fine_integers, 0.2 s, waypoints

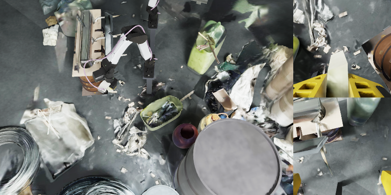R 279 -274 718, 50 0 -87, -1 -100 -1, 94. L 255 424 413, 8 9 -99, 90 -43 4, 23. Camera -50 1163 1759, 3 -45 -89, -100 -7 0
27873,-27445,71816,-30287,269,-8059,9440,25516,42364,41319,-26270,-16617,-1800,2273

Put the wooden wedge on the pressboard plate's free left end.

27870,-27437,71829,-30284,269,-8063,9440,27987,39646,46730,-22603,-20243,-1983,0
